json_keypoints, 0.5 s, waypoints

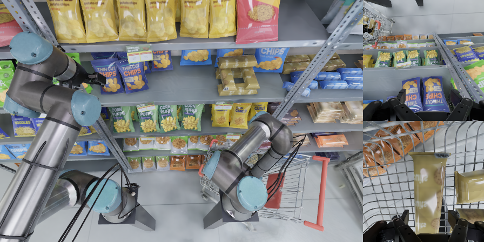R 317 -384 -697, -20 30 -93, -51 -84 -16, 77. L 366 331 309, 45 -2 -89, 2 100 -1, 88. Camera -160 -4 877, 53 -1 -85, -2 -100 1
{"right": {"points": [341.6, -419.8, -585.1, 342.3, -343.3, -689.4, 292.5, -425.1, -704.7]}, "left": {"points": [311.6, 332.9, 415.8, 367.5, 384.6, 308.5, 364.9, 277.0, 309.4]}}

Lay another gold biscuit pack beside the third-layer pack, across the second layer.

{"right": {"points": [343.5, -418.6, -600.0, 339.2, -349.3, -705.5, 298.3, -415.5, -717.9]}}
